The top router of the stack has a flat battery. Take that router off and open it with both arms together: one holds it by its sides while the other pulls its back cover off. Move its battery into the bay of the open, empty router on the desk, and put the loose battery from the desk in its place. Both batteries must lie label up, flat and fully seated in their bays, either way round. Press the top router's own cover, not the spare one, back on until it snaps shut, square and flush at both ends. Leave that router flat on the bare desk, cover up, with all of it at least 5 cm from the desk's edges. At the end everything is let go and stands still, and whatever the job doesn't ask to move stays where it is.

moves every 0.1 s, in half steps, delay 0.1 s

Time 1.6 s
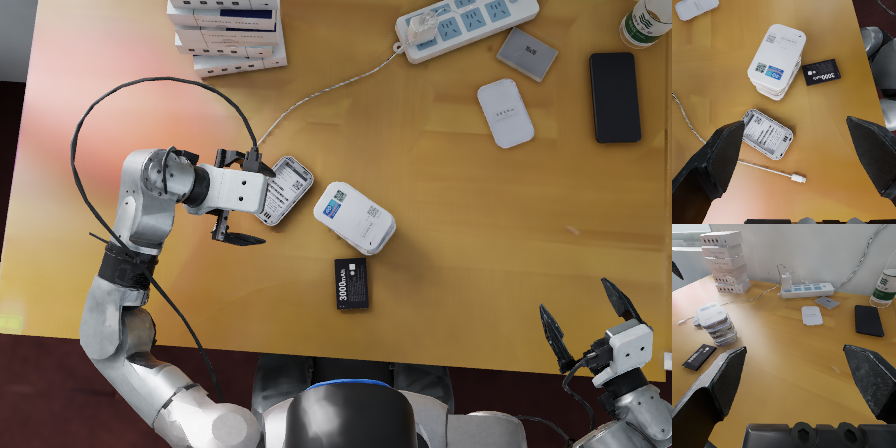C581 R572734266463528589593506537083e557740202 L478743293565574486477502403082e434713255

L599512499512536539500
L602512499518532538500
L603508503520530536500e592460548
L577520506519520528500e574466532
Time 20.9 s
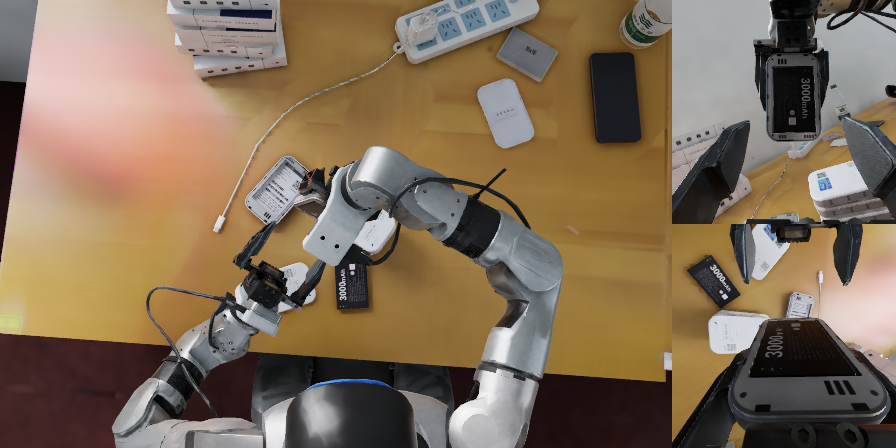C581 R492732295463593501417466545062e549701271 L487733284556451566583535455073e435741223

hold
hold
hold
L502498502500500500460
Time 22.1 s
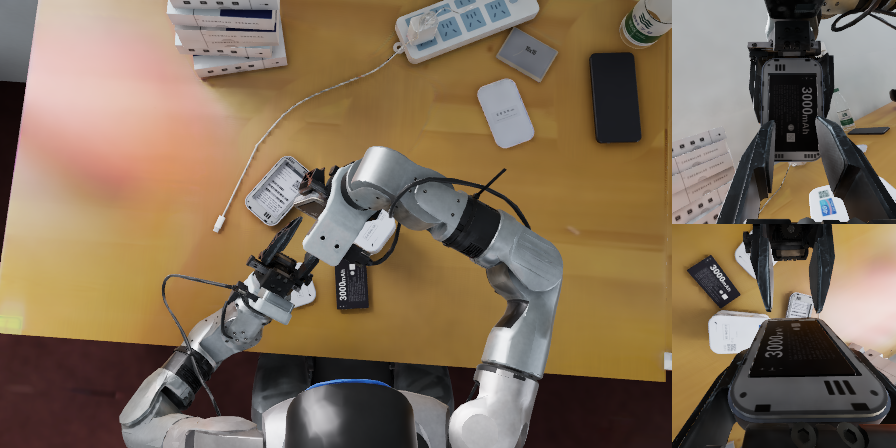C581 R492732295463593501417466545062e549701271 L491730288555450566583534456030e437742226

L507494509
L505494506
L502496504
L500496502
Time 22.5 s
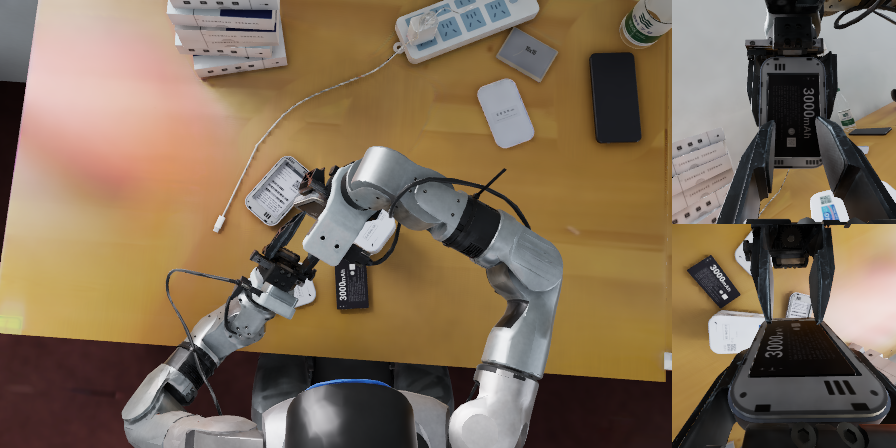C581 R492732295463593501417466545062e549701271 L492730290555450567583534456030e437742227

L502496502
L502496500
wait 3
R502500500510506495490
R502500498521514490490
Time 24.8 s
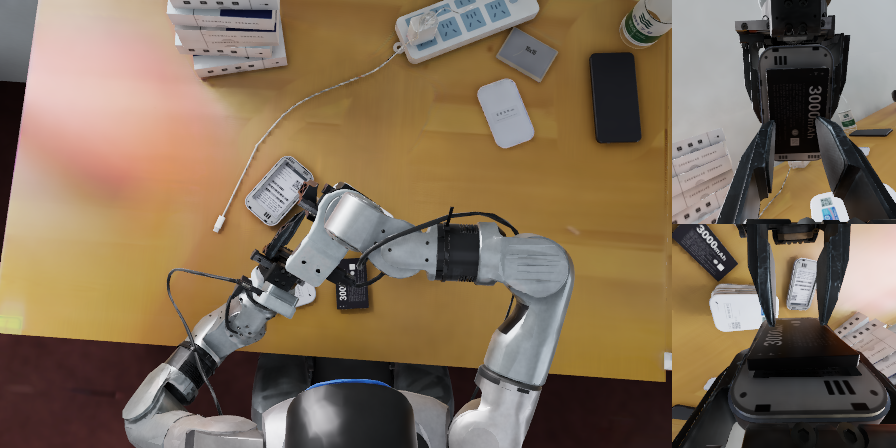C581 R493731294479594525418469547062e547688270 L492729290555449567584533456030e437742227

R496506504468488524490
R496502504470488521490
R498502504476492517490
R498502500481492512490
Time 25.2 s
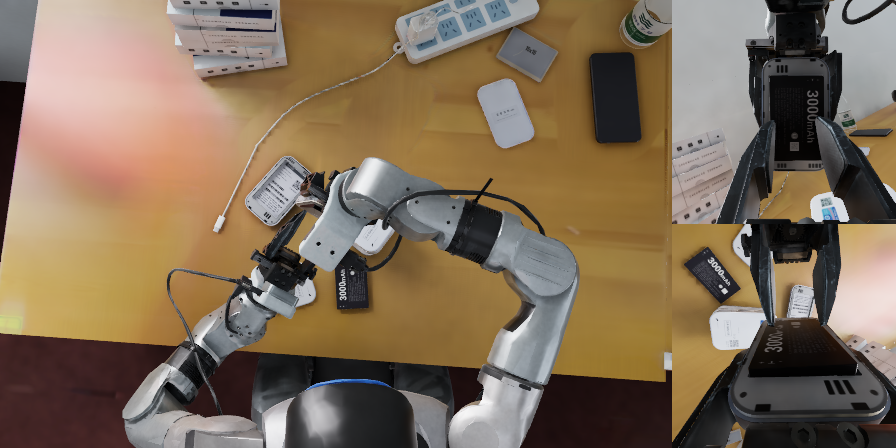C581 R493733295465594506418467547062e550692270 L492729290555449567584533456030e437742227

R498502500489496507490
R500502500494498505490
hold
hold
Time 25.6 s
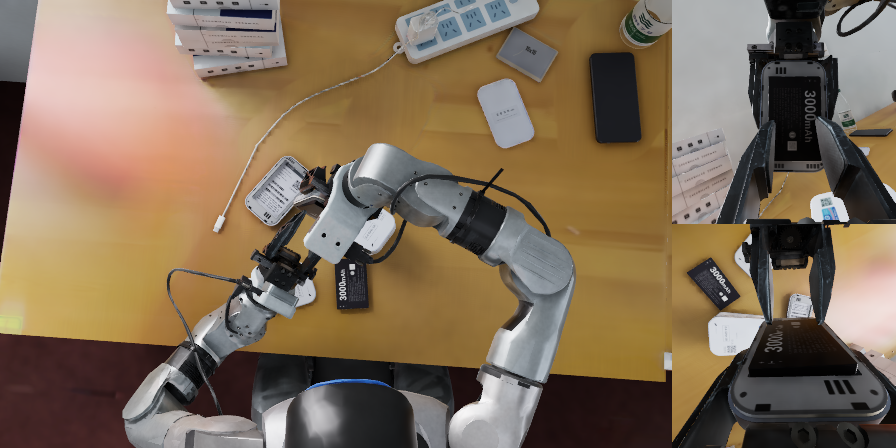C581 R492733295462592499418466546062e550694271 L492729290555449567584533456030e437742227

hold
hold
hold
hold
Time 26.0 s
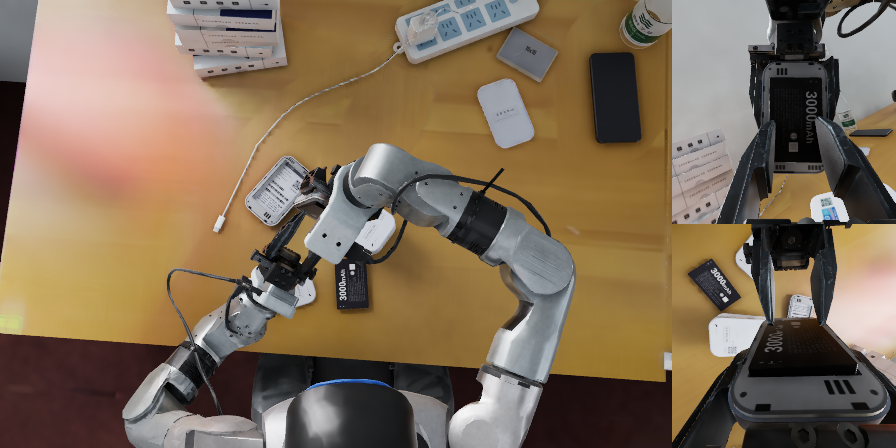C581 R492733295461592499418466547062e550694270 L492729290555449567584533456030e437742227

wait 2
R502496500513506492490
R504492500525514485490
R506490501535516474490
R506494501537516468490
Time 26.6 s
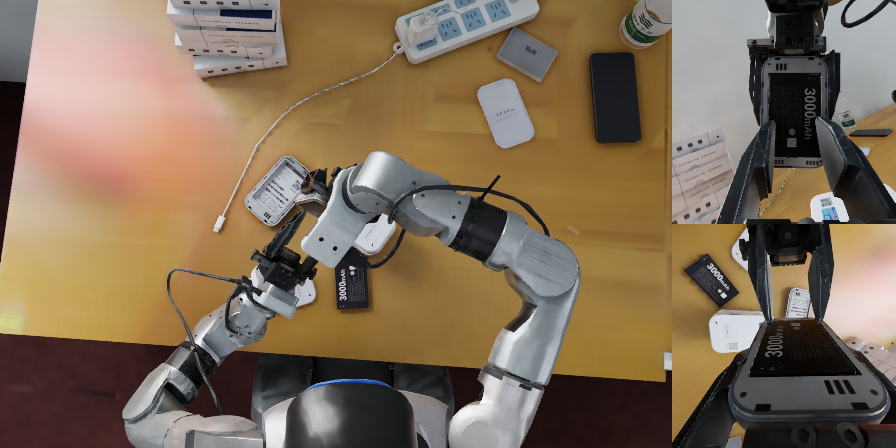C581 R493731295465593508419466548062e550692270 L492729290555449567584533456030e437742227

R506496503538518466490
R508496503538518464490
R509496505536516466490
R509496505535514468490
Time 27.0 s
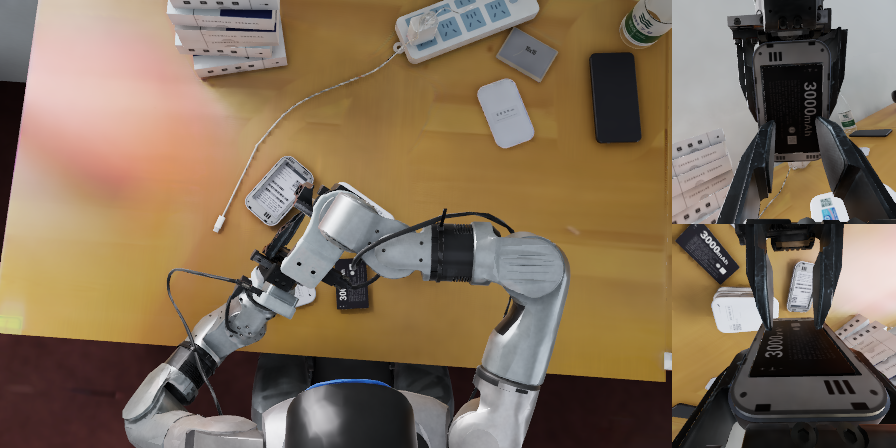C581 R492730294485594530417471548062e545685270 L492729290555449566584533456030e437742227

R509498505527512475490
R509498507520510482490e467472492
R507500507509504493490e485478494
R507502507
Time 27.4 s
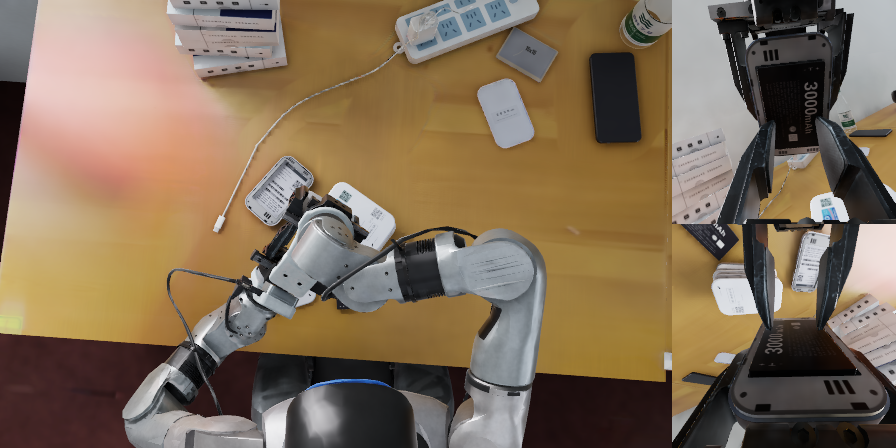C581 R493729294498590543416475548062e538681270 L492729290555449566584533456030e437742227

R507508505487498509490
R505508508480494518490
R501508508471490529490
R492506505469484532490
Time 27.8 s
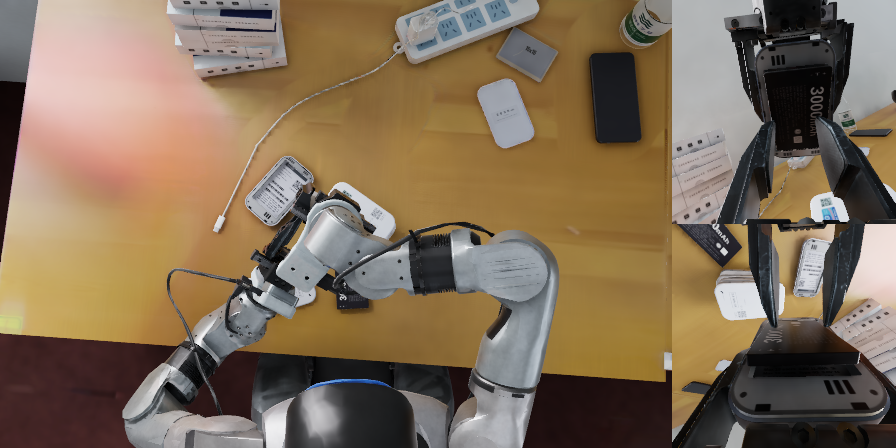C581 R494730294492593535417474550062e542682269 L492729290555449566584533456030e437742227

R490504503468482534490
R490504503470482534490
R490502503471484529490
R492500503472486523490
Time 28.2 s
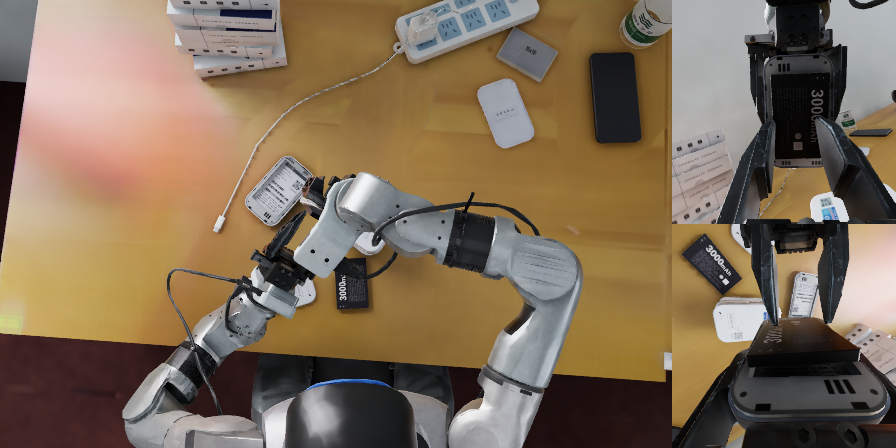C581 R494732295471595514419468549062e550688270 L492729290555449566584533456030e437742227

R494498503478488517490
R496500500483490512490
R496500500490494505490
hold
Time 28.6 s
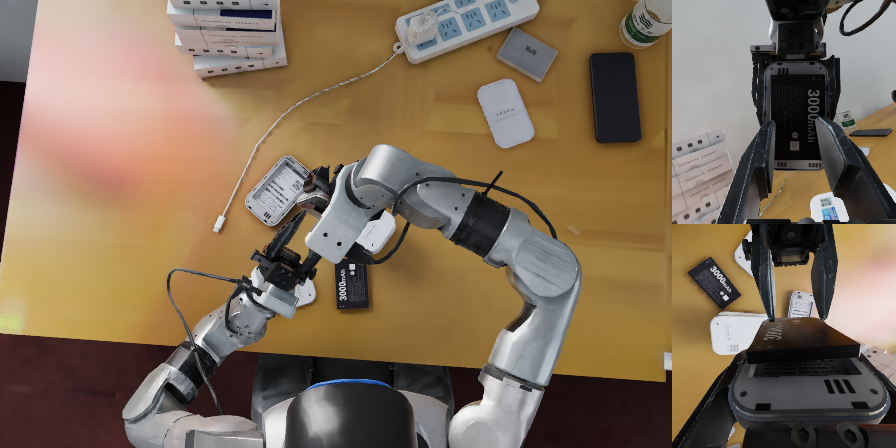C581 R493733295462592500419466549062e551692270 L492729290555449566584533456030e437742227

hold
hold
hold
hold
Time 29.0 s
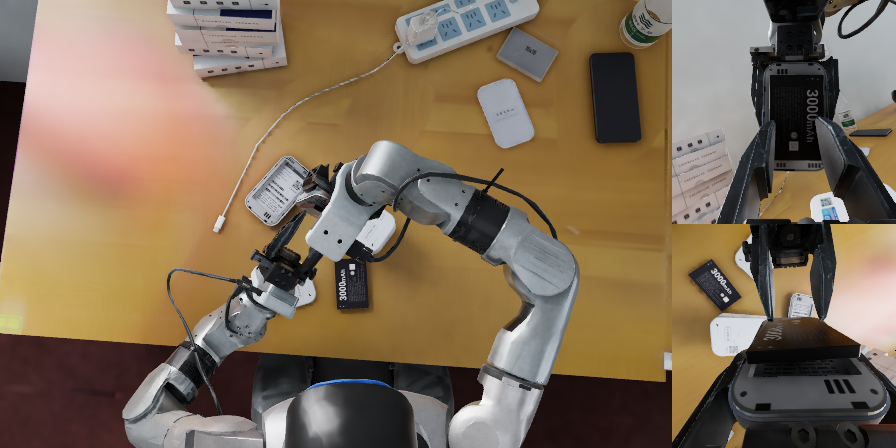C581 R493733295461592499419467549062e550692270 L492729290555449566584533456030e437742227

hold
hold
L498500498500500500529
L498500496500500500529
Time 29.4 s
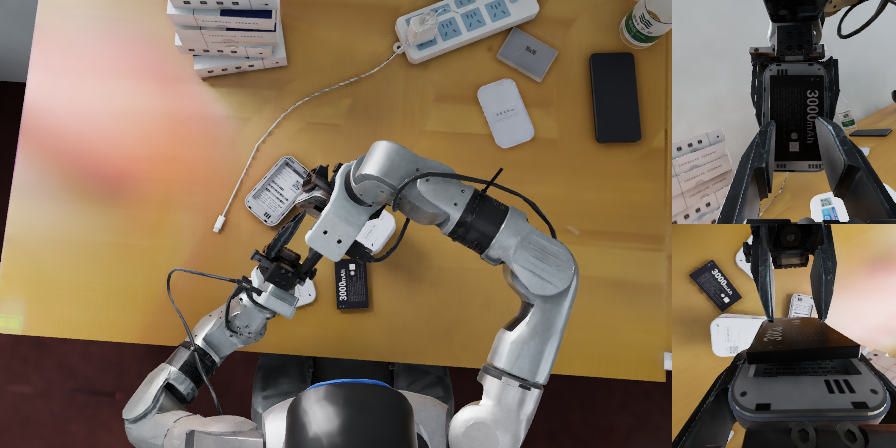C581 R493733295462592498419467548062e550692270 L492729290555449566584533456036e437742227

L501492494502498500518
L507484491
L508488495
L506494499
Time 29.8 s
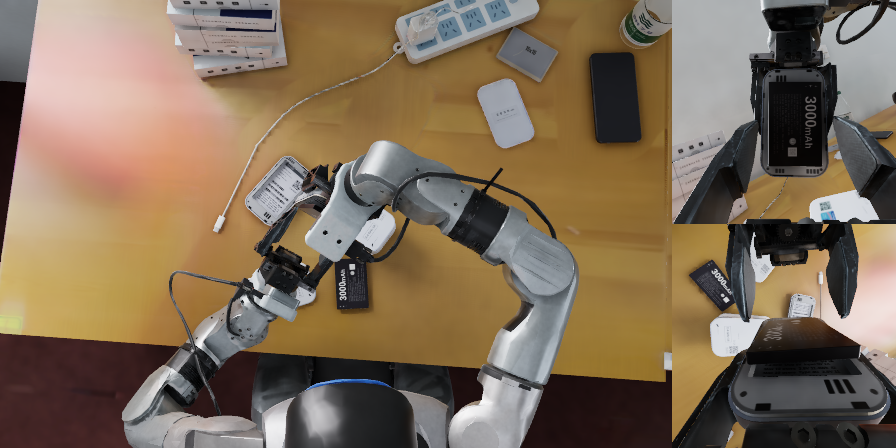C581 R493733295462592498419467548062e550692270 L493728289554448566584533457059e437742227

L505500510
L508500513
L505500511
L503506506
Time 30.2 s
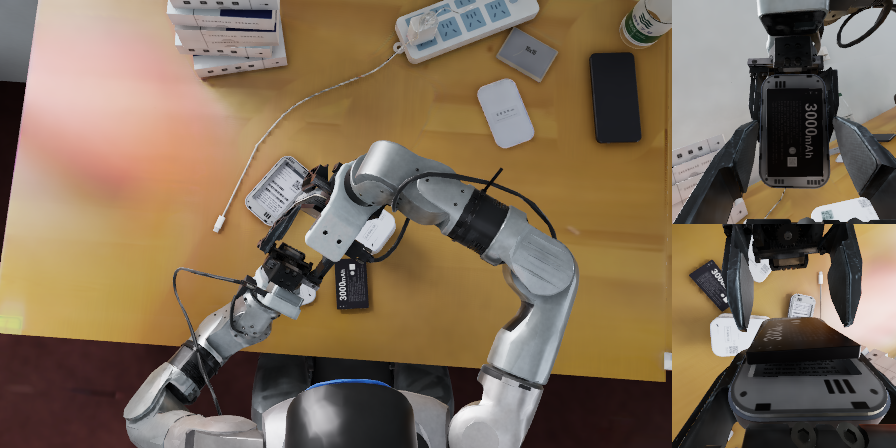C581 R493733295462592498419467548062e550692270 L494727290554448566584534458059e438742227

L500506504
L500504502
L500504502
hold
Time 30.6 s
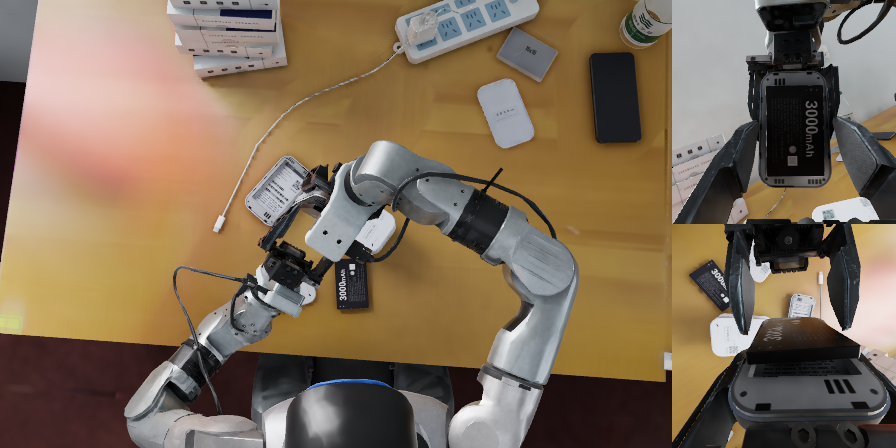C581 R493733295462592498419467548062e550692270 L494727290554448566584534458059e438742228

hold
L500502502498500498475
L500502500500500498475
L500500500500500500485
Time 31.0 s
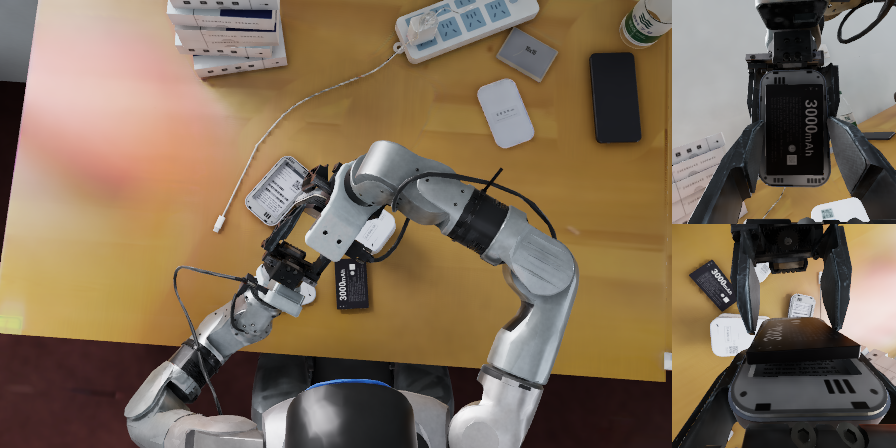C581 R493733295462592498419467548062e550692270 L494727290554449566584534457049e438742228

L500500500500500500487
L500500500500498500487
L500500500500498500487
hold
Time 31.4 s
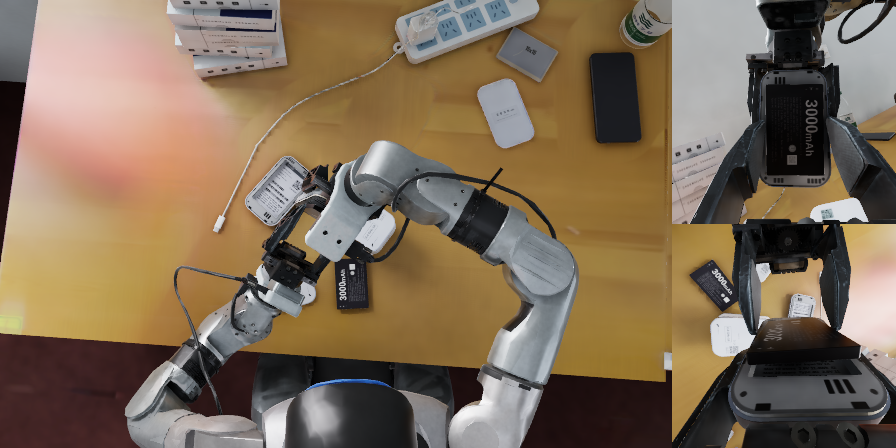C581 R493733295462592498419467548062e550692270 L494727291554448566584533457048e438743228

hold
hold
hold
L498500496
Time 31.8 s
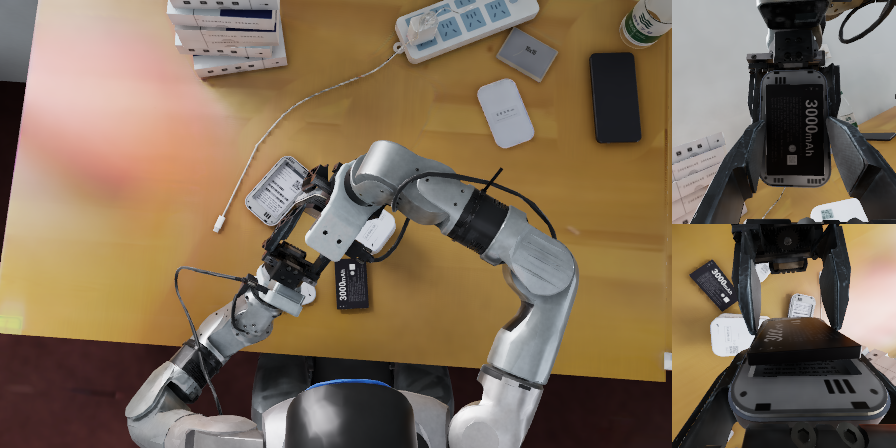C581 R493733295462592498419467548062e550692270 L494727291554448567584533458048e438743228

L497500492
L494496487
L492494481
L489490471
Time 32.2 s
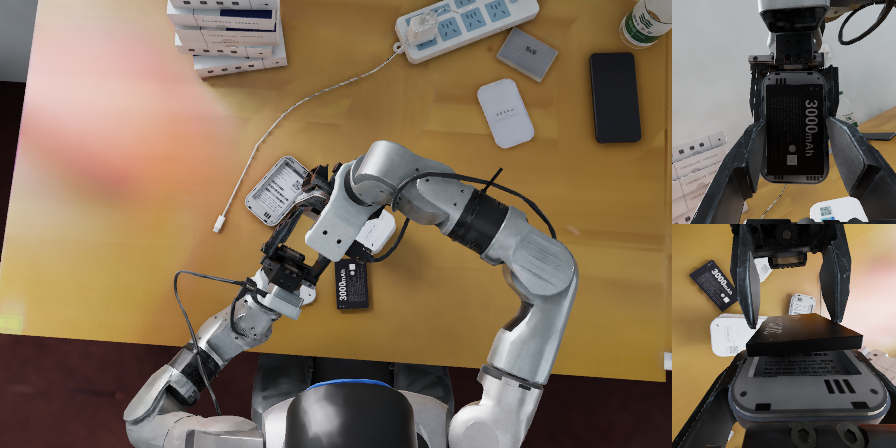C581 R493733295462592498419467548062e550692270 L493727289553449568585533458048e437742226

L486484465
R511504491498502504490 L480492482481502508490
R518510484495506507490 L474504503458502519490
R540522463487516513490 L473516529438500525490
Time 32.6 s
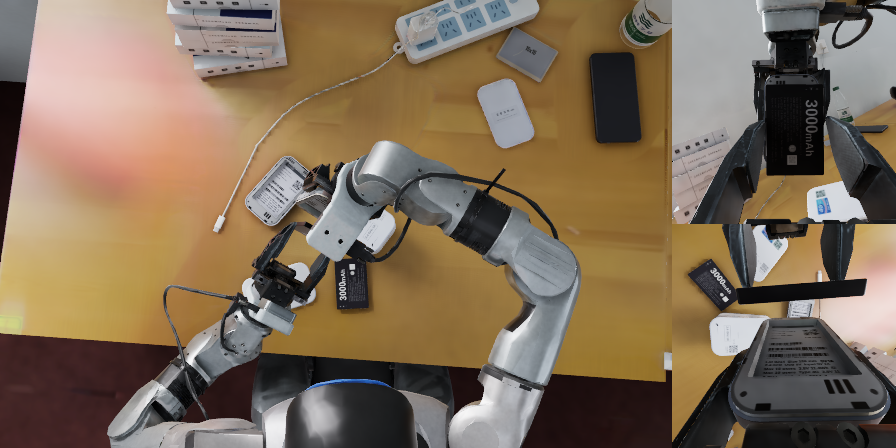C581 R494733295460592499420466549062e552692269 L490728285556457571583535456048e432738222

R553530448480522520490 L479522545430498526490
R567534434477526525490 L481532550428496526490
R564534426477526529490 L481540550426496526490e477442533
R564534425477526529490 L481552548428496526490e490458541
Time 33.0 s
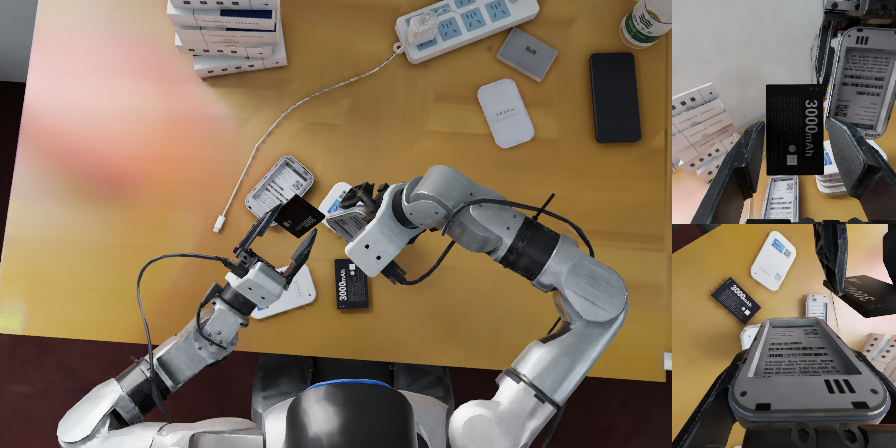C581 R505738288449586497434463565062e566695261 L486733293559498581577530444048e423724225

R564532423477524531490 L479558549430498526490
R560534427475526533490 L477566545433498528490
R559536433474528535490 L471574545431496528490
R553542448468532540490 L470586542431494530490
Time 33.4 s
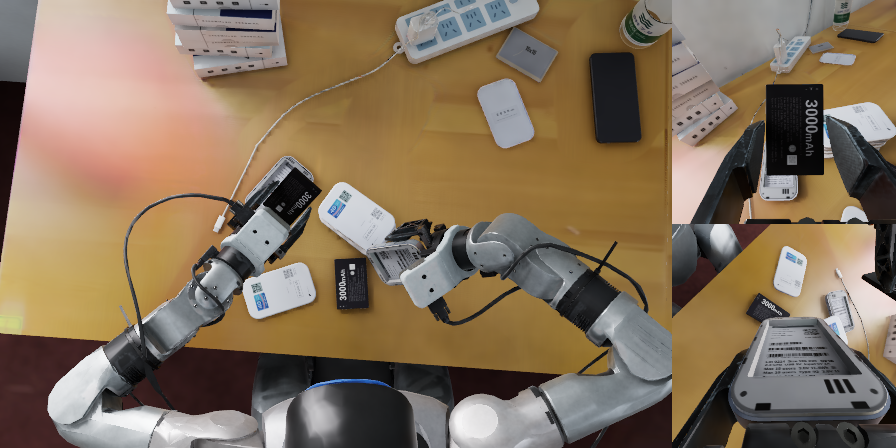C581 R518744276435576497454463581062e578695246 L484742301556538574573518435048e423718235

R552544462466536542490 L468590540431494530490
R545550489465544544490 L468592536437492527490
R541554506463548544490 L466590534443492526490
R527558525461548545490 L471580525460492519490
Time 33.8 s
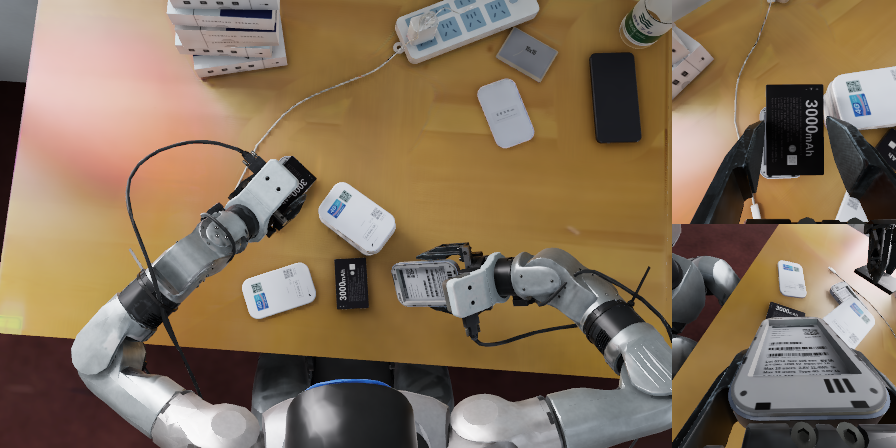C581 R526753271418557501482472594062e581700239 L481758306546571552572504431048e430718249

R524560538460548543490 L472570523477494513490
R522568538464544538490e477604496 L480546518492494505490
R524576536468542534490e467608490 L490522519
R521576526478530521490 L494502517506496499490
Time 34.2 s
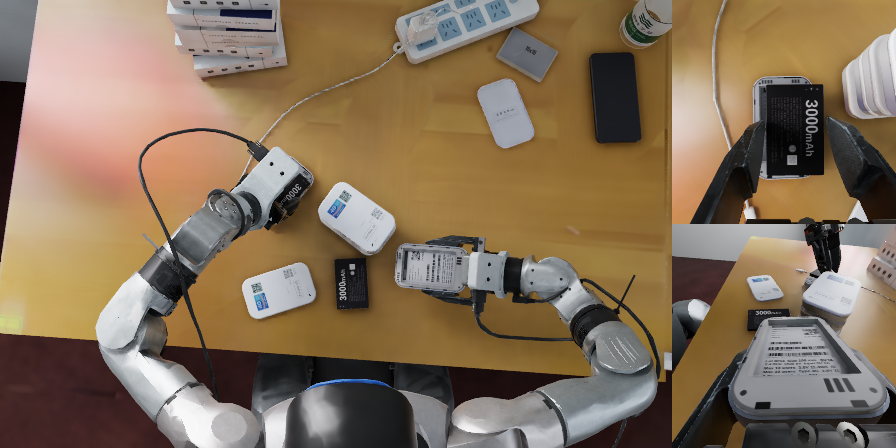C581 R528763277407535514513494599062e578716241 L478771307540583540573498432048e435720254

R518572516489518509490 L498492516506498499490
R518560498494506499490 L498486518506498499490
R515546490496502496490 L498484518506498499490
R513526487 L498482518508498499490
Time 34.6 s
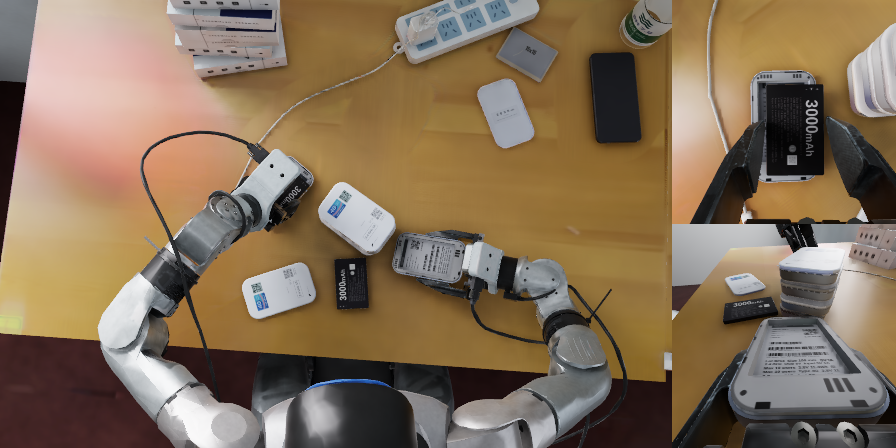C581 R529773282407528522523501597062e571729241 L478773307539583540573498432048e435720254

R508518485 L498482518508498497490
R504512481 L498484516506498497490
R504512481494498499490 L497486512
R502512482494498499490 L497492506
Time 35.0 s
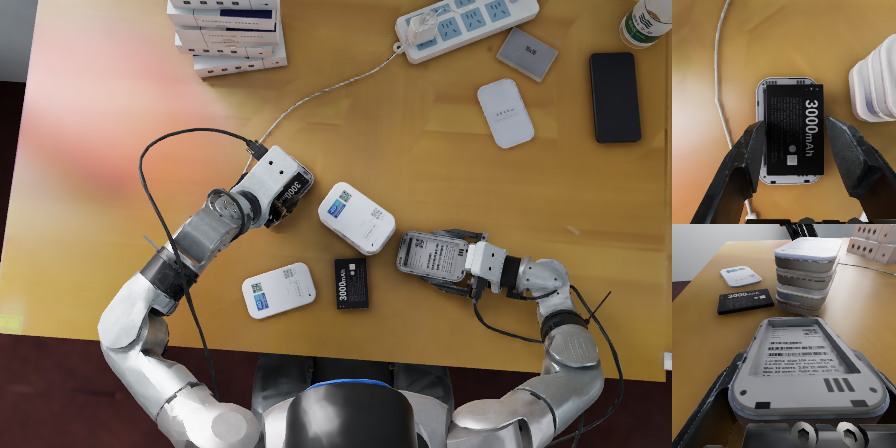C581 R530775282407529523524499597062e569731242 L478771309540582542573499432048e435720254

R502512482494498499490
R502510486
R501506492
R502502496
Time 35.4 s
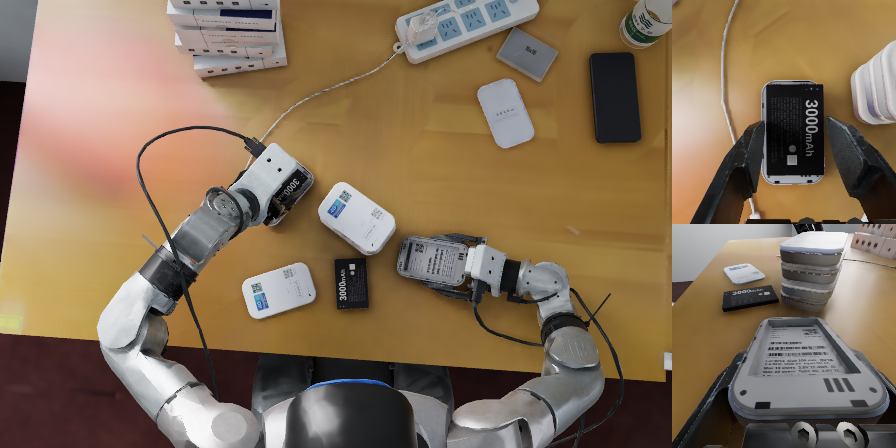C581 R530776281407530522523501597062e569731241 L478771309539581542574499433048e435720254

R502502498
hold
hold
hold
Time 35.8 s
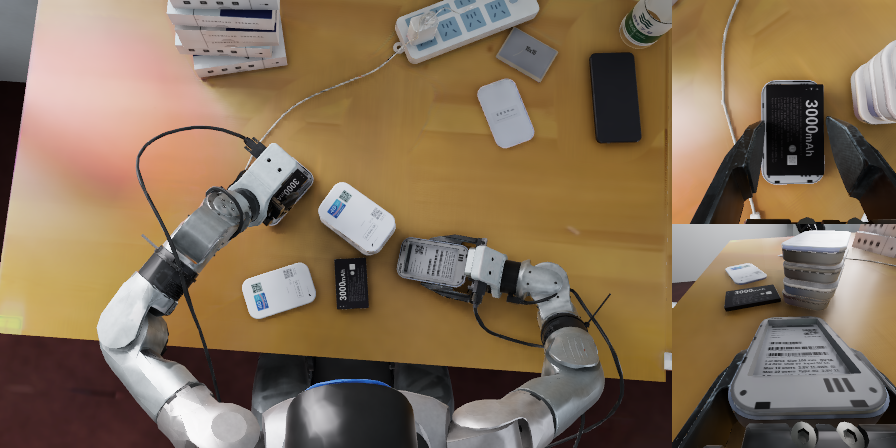C581 R530776280407530521523502597062e569731241 L478771309540581542574499433048e435720254

L502506502
L502510504500498502490
L502514504
L502516502
L498516502
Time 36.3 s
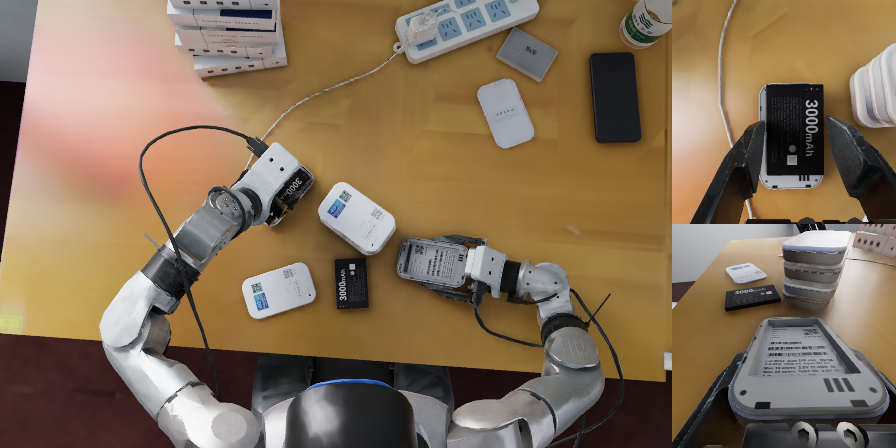C581 R530776280407530521523502597062e569731241 L478771310540581543574499433048e436720255

L500516500
L500514498
L500512496
L500510496
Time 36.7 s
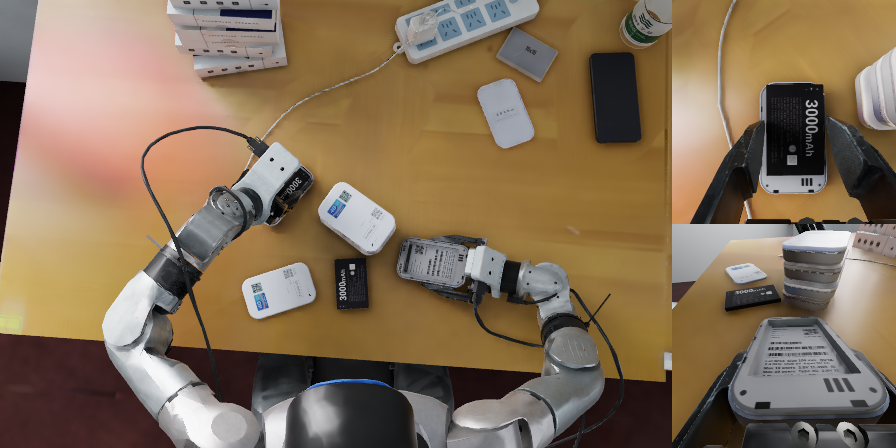C581 R530776280407530521523502597062e569731241 L478772310539581543574500433048e436721255

L500508498
L500508498
L500508498
L500506498
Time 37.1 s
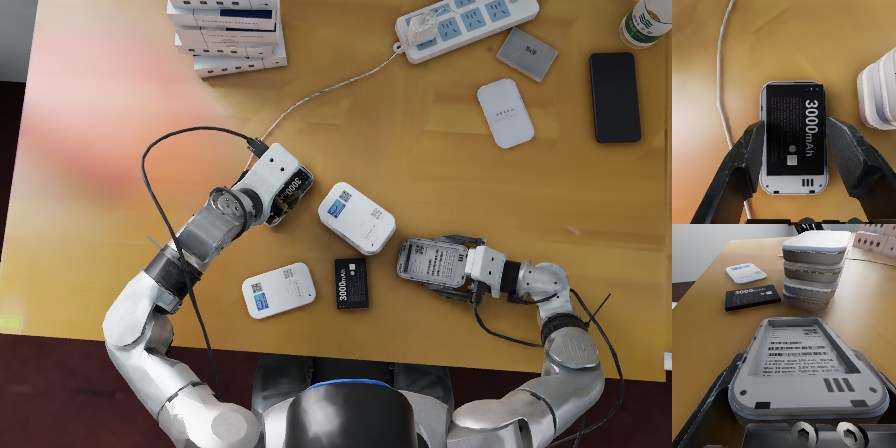C581 R530776280407530521523502597062e569731241 L478773310539581543574500433048e436721255

L500504498
hold
hold
hold
hold
L498500500
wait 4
L498502500
L498504500
L496504496
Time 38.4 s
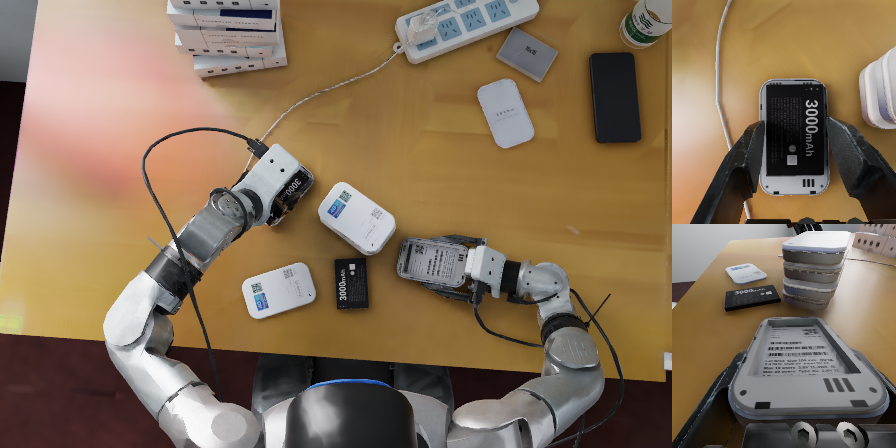C581 R530776280407530521523502597062e569731241 L478774310538582543574500433048e436721255

L495502494
L497500494
hold
L504498500
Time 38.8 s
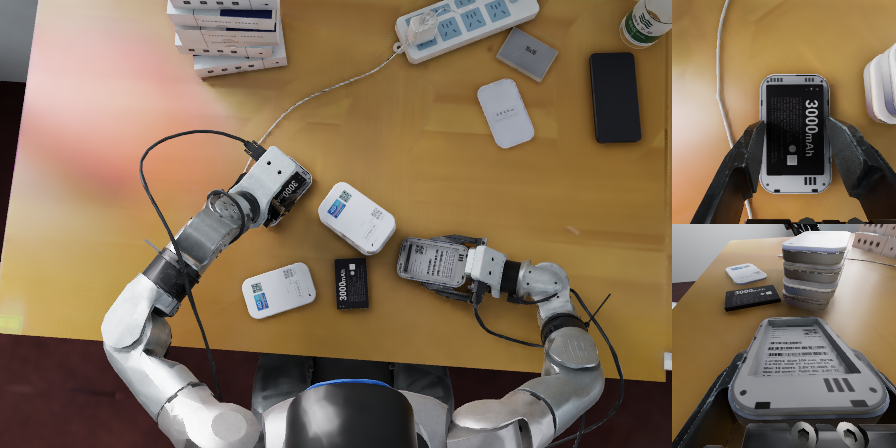C581 R530776280407530521523502597062e569731241 L477775309538582543575500433048e436722254

L504498500
L504498500
L504498500
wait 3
L502498500498500500514
L502500500498500500508
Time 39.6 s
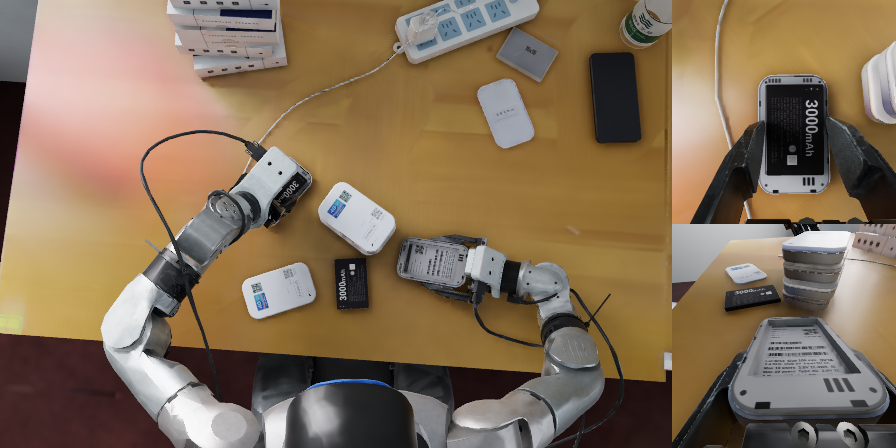C581 R530776280407530521523502597062e569731241 L477774309538582543574500433049e436722254

L500500500498498500505
hold
hold
hold
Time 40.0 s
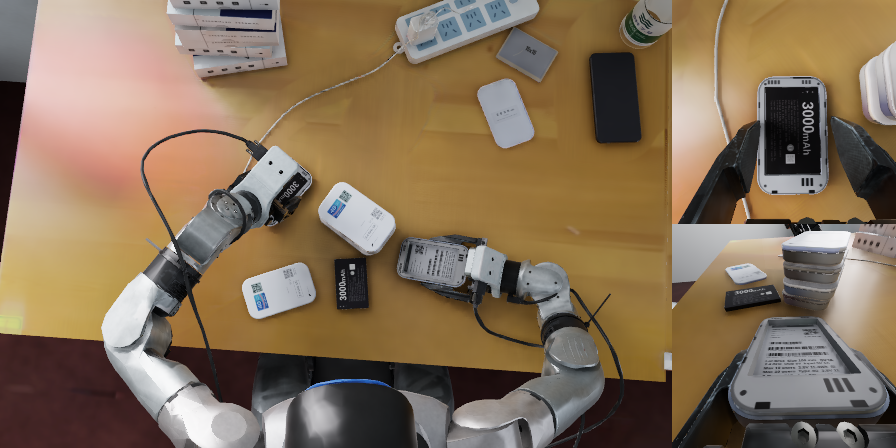C581 R530776280407530521523502597062e569731241 L478774309538582542574500433056e436722254

hold
hold
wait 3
R500500500500500500516 L500496500500500500522
R500500498500500500516 L500492500500500500522
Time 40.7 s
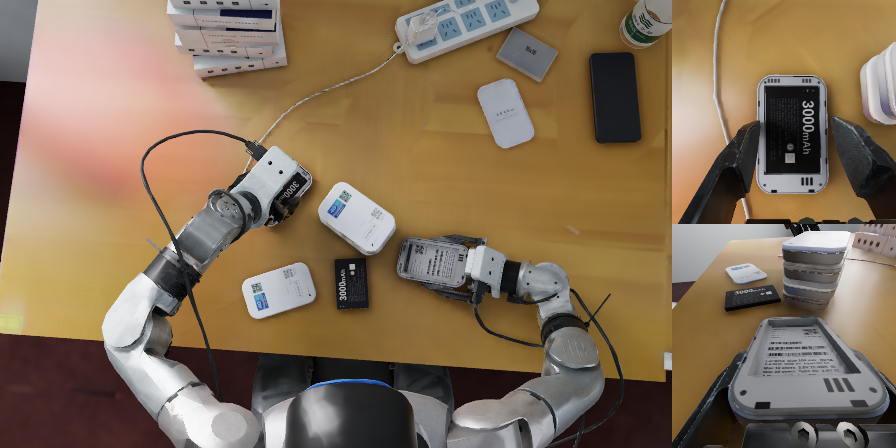C581 R530776280407530521523502597063e569731241 L477774309538582542575499434060e436721254

R500500500500500500513 L498480502500502500513
L498468502
L487448489504506498500
L477434474505510493500
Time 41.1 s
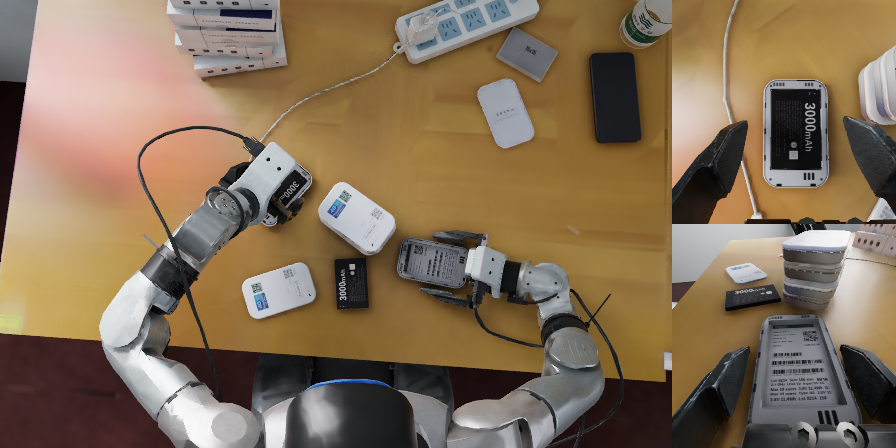C581 R530776280407530521523502597077e569731241 L476771309538582542575500433077e435719254

R502494500 L472438461513522487500
R506490497 L478452450516534478500
R512474497 L485466459519538476500
R513464492 L493468475522538477500
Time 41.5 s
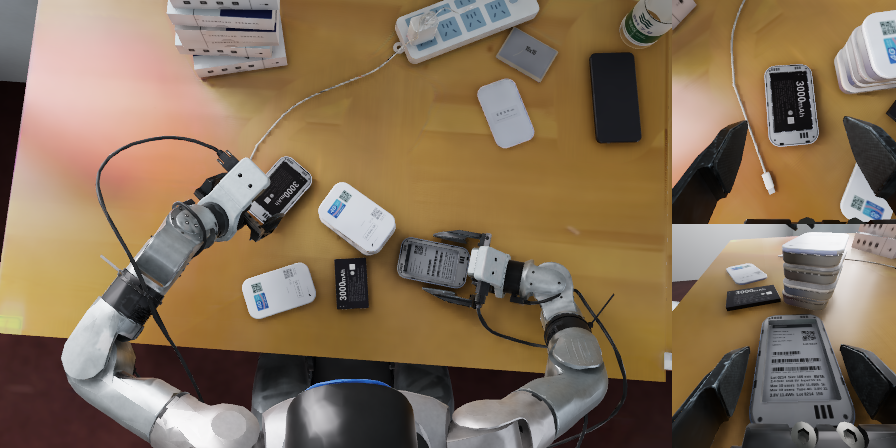C581 R531775280407530521523501597077e571729241 L470763302549577541567497426077e427714246

R510444481501484492500 L500476486518528484500
R498430468502470484500 L493484493513518491500
R477440454505446471500 L494490497508510497500
R456458445506434465500 L492496501
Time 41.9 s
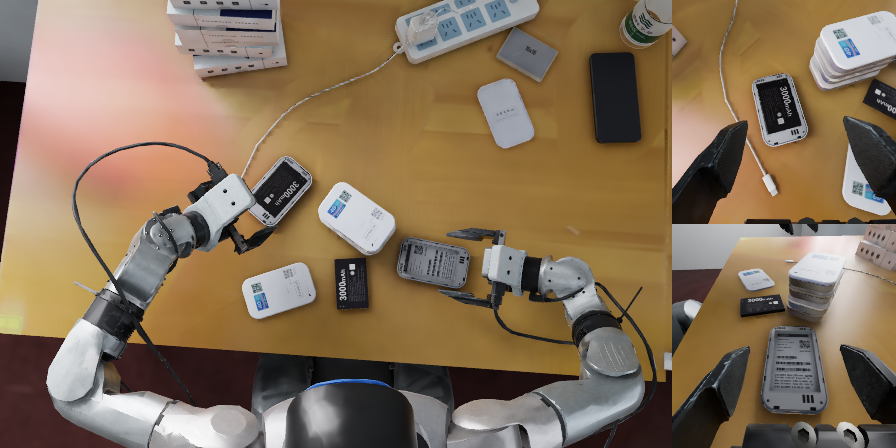C581 R535764278408537513513498599077e577718241 L470759299563567539555498416077e424713240

R447480439506426459500 L494500501
R453488439507426455500 L494500501
R454496447511424456500 L494500501
R457498452517422456500e480492538 L494500501
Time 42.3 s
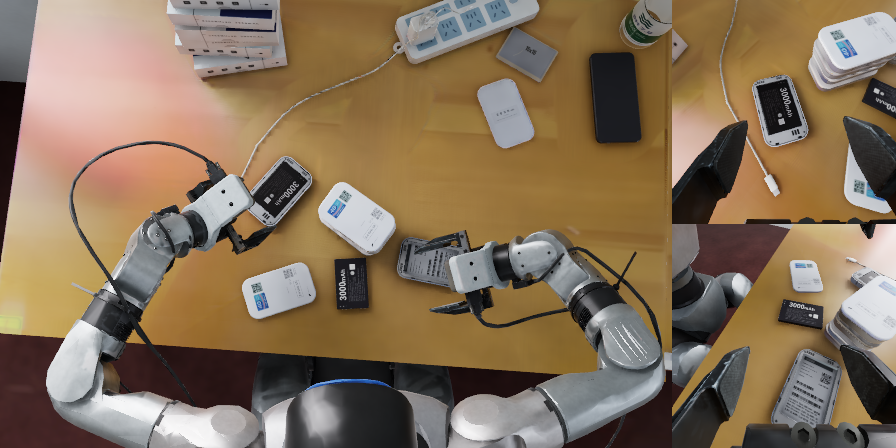C581 R526759270421557479470493595077e578707246 L470758299563567539553498416077e423713240

R456504467523422457500e469508548 L496500500
R452502481530422460500 L496502500
R452506499539422468500
R454514505541424469500
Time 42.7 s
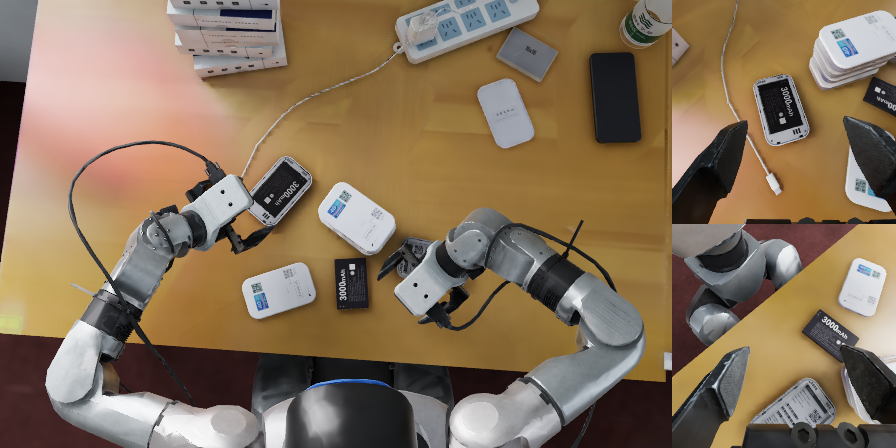C581 R517759264452577457428494570077e572707255 L470758299563567539553499415077e423713240

R457522513543424473500
R456524521546424477500
R457530529546428481500
R458532535544430483500
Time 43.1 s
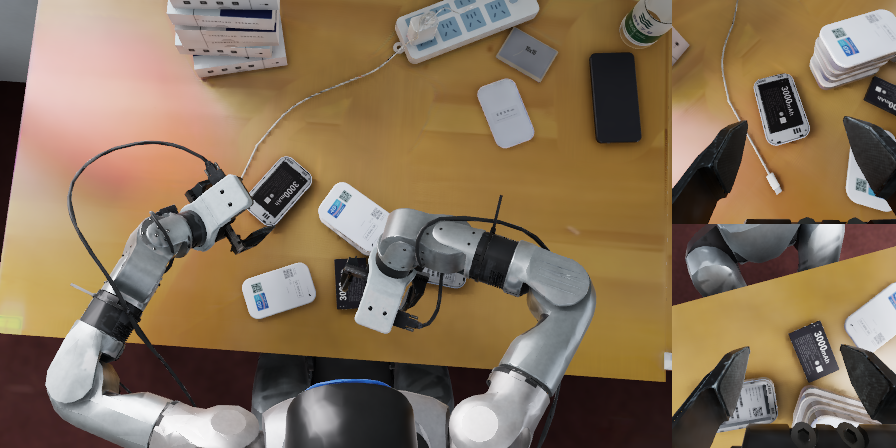C581 R508762265484591463404494528077e558709266 L470759299563567539553499415077e423713240

R466540536535446486500
R472546537527460491500
R483540532518480496500
R489528525510490499500e470498505
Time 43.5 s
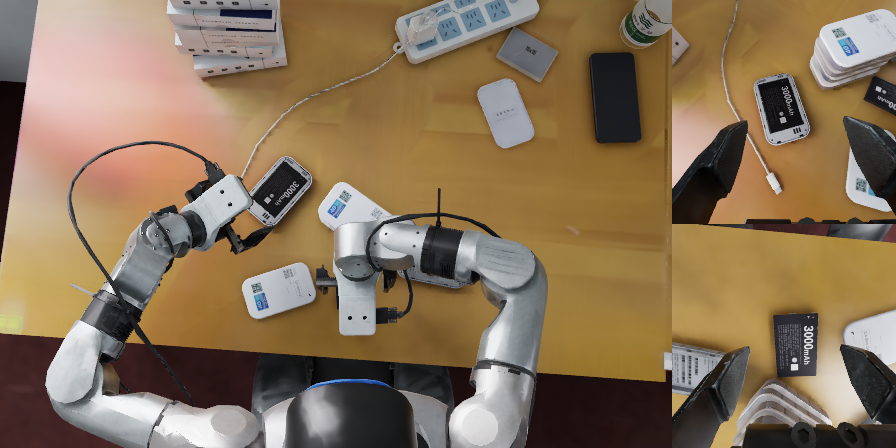C581 R503770269501597477400500497077e546711270 L470759299563567539553499415077e423713240

R492512517506498501500e485492506
R493502509
R490496501
R490494503
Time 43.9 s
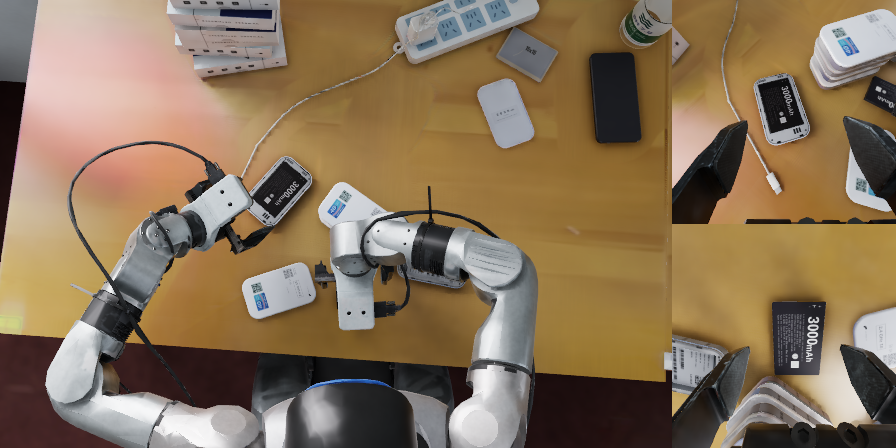C581 R503773272503598480400502495077e543711271 L470759299563567539553499415077e423713240

R490494503
R490492503
R492494503
R492496501
R494496501
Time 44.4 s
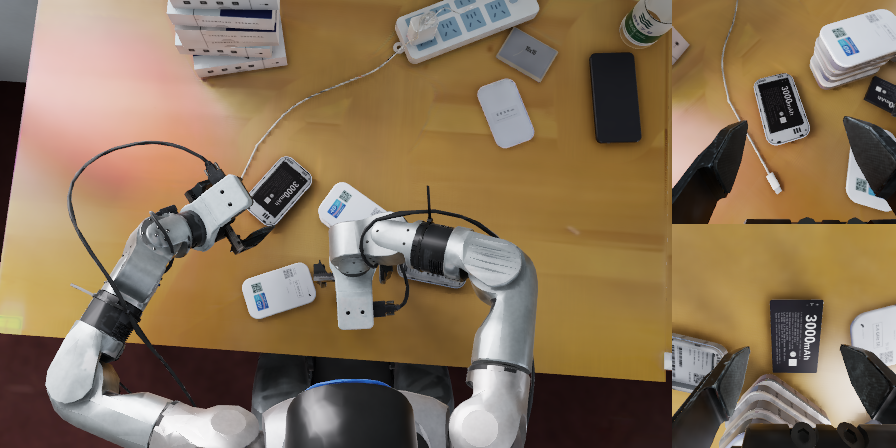C581 R502773272502598481400501495077e543711271 L470759299563567539553499415077e423713240

R496498500
hold
hold
hold
R500506498500500498482
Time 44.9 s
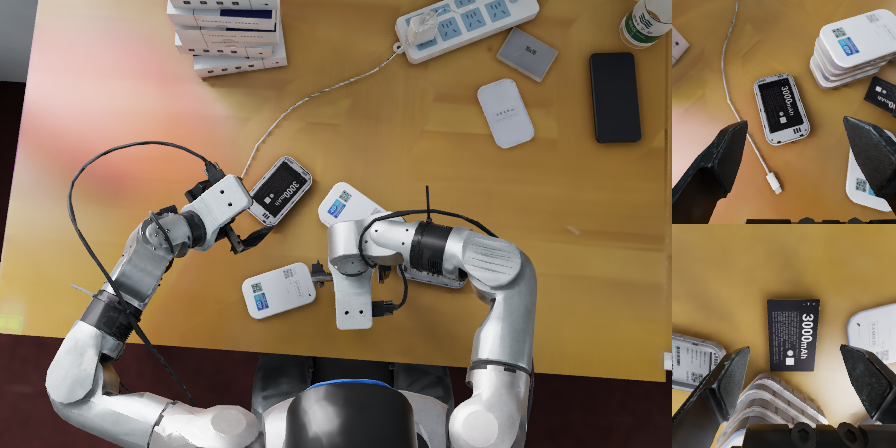C581 R502772272501598481400500495077e543711271 L470759299563567539553499415077e423713240

R502510496500498498482
R504520498500498498489
R506528499
R506528499
